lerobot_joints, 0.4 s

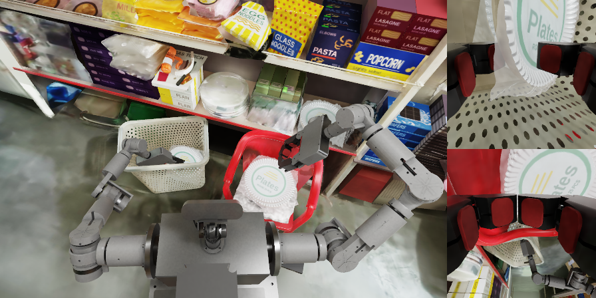R joints 49 50 136 80 144 -72 -49, 418 -304 555, 14 40 -91, -95 31 -1, 1. L joints -135 -83 129 -45 -52 65 -24, 610 240 105, 16 -41 -90, 8 -90 42, 18. Camera -191 -7 1616, 53 -3 -84, -2 -100 2
{"right_j1.pos": 49.4, "right_j2.pos": 50.2, "right_j3.pos": 136.0, "right_j4.pos": 80.1, "right_j5.pos": 144.4, "right_j6.pos": -72.3, "right_j7.pos": -49.3, "right_grip.pos": 1, "left_j1.pos": -135.2, "left_j2.pos": -83.2, "left_j3.pos": 129.4, "left_j4.pos": -44.6, "left_j5.pos": -51.9, "left_j6.pos": 64.6, "left_j7.pos": -24.4, "left_grip.pos": 17}

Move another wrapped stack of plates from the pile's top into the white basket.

{"right_j1.pos": 47.8, "right_j2.pos": 53.0, "right_j3.pos": 132.9, "right_j4.pos": 89.1, "right_j5.pos": 144.5, "right_j6.pos": -60.1, "right_j7.pos": -45.5, "right_grip.pos": 0, "left_j1.pos": -135.3, "left_j2.pos": -83.3, "left_j3.pos": 129.3, "left_j4.pos": -44.0, "left_j5.pos": -52.0, "left_j6.pos": 64.7, "left_j7.pos": -24.2, "left_grip.pos": 73}
